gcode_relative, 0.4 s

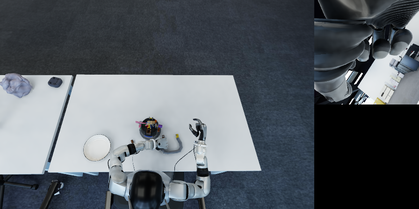R 353 -216 273, 50 84 19, 66 -52 54, 30, tips -40 73 130, -38 116 129, -32 75 77, -47 78 73, -57 81 60. L 263 -60 15, 0 0 -100, 20 -98 0, 25, tips 13 77 131, 11 115 130, 14 81 76, 29 84 75, 42 84 66. Camera -6 -28 1121, 48 2 -88, 8 -100 2

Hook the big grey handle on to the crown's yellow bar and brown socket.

T1 G91 G1 X0.0 Y0.0 Z0.0 A0.0 B0.0 C0.0 S33.7
T2 G91 G1 X0.0 Y-0.2 Z1.3 A-0.3 B0.1 C0.1 S0.0
T2 M100 (thumb) 0.9 3.2 -1.4
T2 M100 (index) 0.4 -3.2 -0.9
